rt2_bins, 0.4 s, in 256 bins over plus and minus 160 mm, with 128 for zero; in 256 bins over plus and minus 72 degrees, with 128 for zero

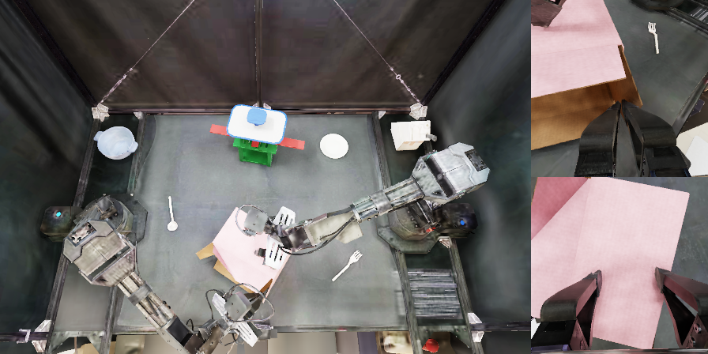R -92 4 153, 14 53 -84, 95 -30 -3, 58. L -226 7 93, 57 -66 -49, -70 -70 12, 0. Camera -308 4 1033, 42 -2 -91, -2 -100 1

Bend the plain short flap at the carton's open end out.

0 128 128 128 128 128 128 50 121 99 128 137 125 139 255
